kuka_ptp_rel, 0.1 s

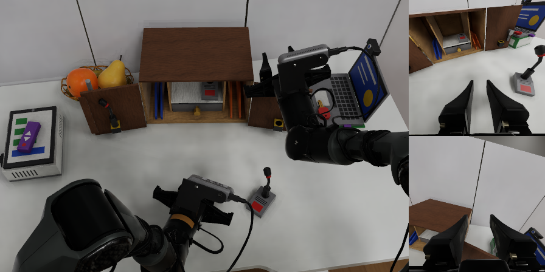R joints 24 97 -44 34 -52 -34, 458 -196 258, 100 -1 -7, 0 -98 20, 45. L joints -61 123 -39 -42 -56 13, 292 -20 66, 81 -41 -42, -48 -88 -5, 26. Camera -125 36 869, 56 -8 -83, -14 -99 0

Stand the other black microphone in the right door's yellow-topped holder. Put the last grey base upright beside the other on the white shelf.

R: PTP_REL {A1 -4.32, A2 -2.45, A3 2.94, A4 -11.34, A5 -0.04, A6 3.78}
R: GRIP(44.1)
L: PTP_REL {A1 -1.83, A2 2.27, A3 -1.24, A4 2.35, A5 -0.87, A6 -1.67}
